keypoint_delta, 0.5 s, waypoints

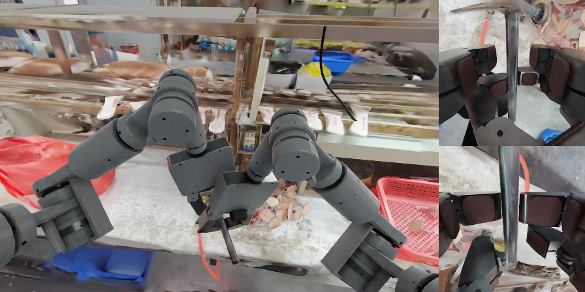R 1 625 380, -30 95 9, -92 -26 -29, 0. L -1 576 423, 16 98 14, 95 -19 26, 67. Base. Camera 701, 0 60 80, 100 -1 0

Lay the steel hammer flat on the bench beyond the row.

R500500500501501500500501500 L500504501459507490540492511 B500500500
